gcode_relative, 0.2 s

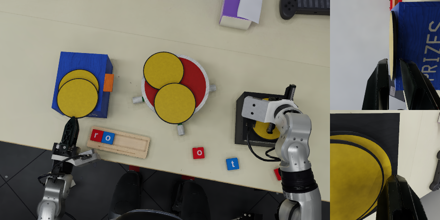R 380 -243 115, 56 3 -83, 83 4 56, 0. L 246 258 97, 100 -2 0, 0 0 -100, 15. Camera 134 -1 846, 24 4 -97, 16 -99 0

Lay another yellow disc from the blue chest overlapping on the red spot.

T2 G91 G1 X3.5 Y0.5 Z-0.6 A0.0 B0.0 C0.0 S13.5
